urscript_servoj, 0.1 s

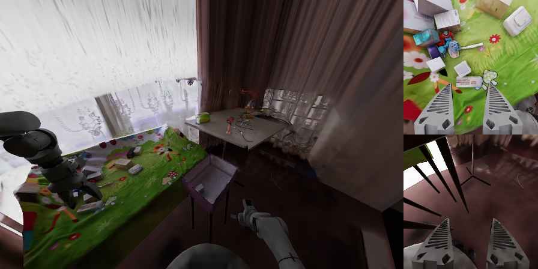R joints -68 1 0 -101 -1 -53 1, 431 -227 -257, 50 1 -87, 0 -100 -1, 119. L joints -102 79 173 -77 -115 71 10, 350 583 66, 0 1 -100, 26 -97 -1, 103. Base. Camera 41 25 598, 87 1 -50, 0 -100 -1
servoj([-1.1815, 0.0115, 0.0050, -1.7645, -0.0095, -0.9322, 0.0090]) # right
rq_move(2) # right
servoj([-1.7749, 1.3833, 3.0150, -1.3509, -2.0082, 1.2432, 0.1811]) # left
rq_move(36) # left
set_base([0.000, 0.000, 0.0000])

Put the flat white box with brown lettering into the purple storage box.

servoj([-1.7652, 1.3923, 2.9923, -1.3433, -2.0103, 1.2515, 0.1838]) # left
rq_move(32) # left
set_base([0.000, 0.000, -0.0002])
